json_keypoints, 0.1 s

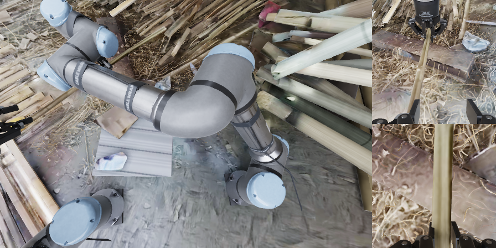R 612 264 160, 21 -3 -98, -74 -66 -14, 23. L 334 466 285, 62 -51 -60, -70 -70 -14, 60. Camera 75 -1 765, 33 -11 -94, -13 -99 7
{"right": {"points": [586.4, 267.6, 277.5, 628.0, 278.3, 163.4, 595.9, 249.8, 157.3]}, "left": {"points": [260.1, 526.6, 356.6, 306.4, 438.0, 279.1, 362.6, 493.9, 290.0]}}

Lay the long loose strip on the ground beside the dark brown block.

{"right": {"points": [485.3, 328.7, 296.5, 512.1, 339.1, 179.6, 498.0, 325.2, 176.8]}, "left": {"points": [260.0, 526.7, 356.4, 306.4, 437.9, 279.0, 362.6, 494.0, 290.0]}}
